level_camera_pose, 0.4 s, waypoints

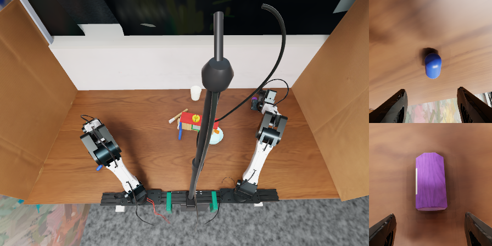R 495 942 766, 9 71 70, 99 1 -13, 58. L -461 941 363, -25 86 -45, 86 -1 -51, 41. Camera 995, 1 84 55, 100 -1 0
R624736442509571570599501487058 L385735341475586455586499449041

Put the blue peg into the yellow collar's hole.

L382746337475586455586499449042
